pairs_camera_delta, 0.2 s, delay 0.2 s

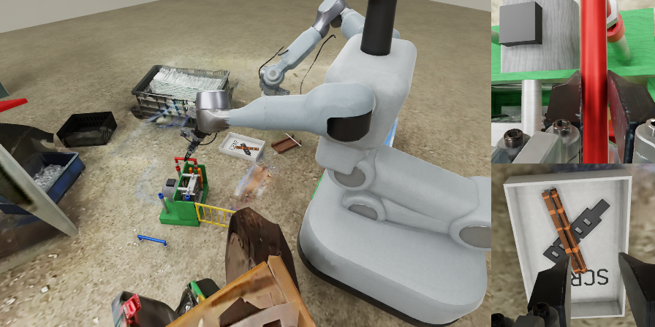R 88 -208 1403, -15 65 75, -38 66 -65, 28. L -276 -20 1208, -52 72 46, 9 -49 87, 14. Camera 1090, 0 -70 -71

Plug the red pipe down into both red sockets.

R: position x=+0 y=+0 z=+0 rotation rx=+0.0 ry=+0.0 rz=+0.0 grip=-1 | L: position x=-1 y=+2 z=+3 rotation rx=+0.1 ry=-0.2 rz=+0.1 grip=-14
